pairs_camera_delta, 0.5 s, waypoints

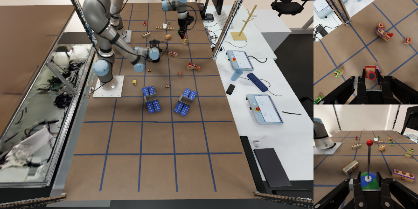R -18 -533 1283, 0 -51 86, 100 0 0, 45. L 252 -640 1262, 21 59 78, -58 72 -39, 31. Camera 991, -1 -49 -87

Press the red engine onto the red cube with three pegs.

R: position x=+0 y=+23 z=-39 rotation rx=+0.0 ry=+0.0 rz=+0.0 | L: position x=+0 y=+0 z=+0 grip=-31
